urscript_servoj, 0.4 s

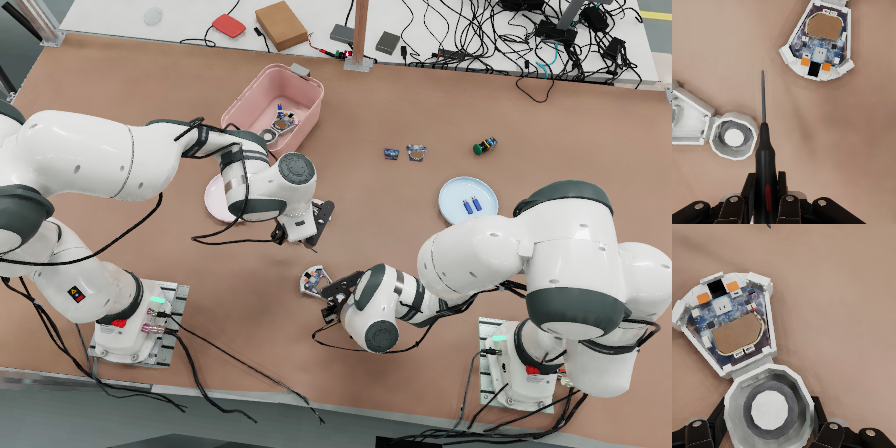R joints 83 22 1 -139 -86 158 132, 75 -31 12, 39 25 -89, 53 -85 0, 66. L joints -36 0 -27 -140 8 132 38, 215 133 147, 4 15 -99, -95 30 0, 21. Camera -184 -28 1122, 41 3 -91, 10 -99 2
servoj([1.4448, 0.3789, 0.0113, -2.4182, -1.4961, 2.7615, 2.3089]) # right
rq_move(65) # right
servoj([-0.6331, 0.0041, -0.4675, -2.4356, 0.1372, 2.3075, 0.6580]) # left
rq_move(194) # left

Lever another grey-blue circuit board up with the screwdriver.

servoj([1.4435, 0.3815, 0.0114, -2.4203, -1.4961, 2.7658, 2.3097]) # right
rq_move(180) # right
servoj([-0.6655, -0.1002, -0.4868, -2.5621, 0.1355, 2.3552, 0.8458]) # left
rq_move(255) # left
